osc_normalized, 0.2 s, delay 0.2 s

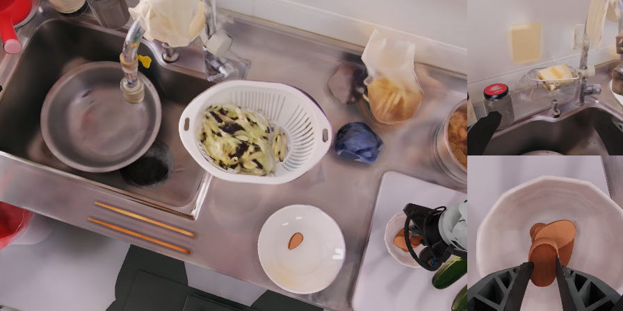R 365 -363 67, 0 0 -100, 37 93 0, 23. L 365 499 281, 83 -49 -26, -51 -86 -1, 82. Camera 173 -25 937, 27 9 -96, 31 -95 0

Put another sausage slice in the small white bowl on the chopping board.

[0.000, 0.002, 0.003, 0.000, 0.000, 0.000, 0.07, 0.000, 0.000, 0.000, 0.000, 0.000, 0.000, -1.00]
